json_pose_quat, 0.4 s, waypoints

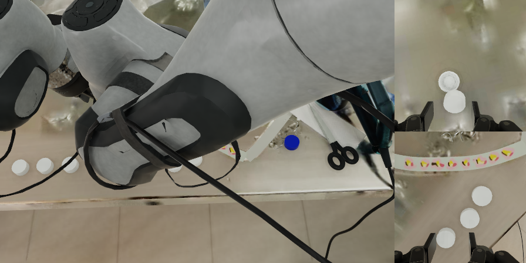R 297 140 55, 0 0 -100, -78 -63 0, 45. L 433 263 34, 23 -7 -97, -29 -96 0, 52. Camera -17 8 700, 47 7 -88, -3 -99 -10
{"right": {"position": [0.297, 0.140, 0.055], "rotation": [0.001, 0.902, -0.431, 0.000], "gripper": 0.045}, "left": {"position": [0.433, 0.263, 0.034], "rotation": [0.017, 0.982, -0.145, 0.120], "gripper": 0.052}}

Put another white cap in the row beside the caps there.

{"right": {"position": [0.297, 0.140, 0.056], "gripper": 0.046}, "left": {"position": [0.437, 0.259, 0.024], "rotation": [0.020, 0.982, -0.142, 0.122]}}
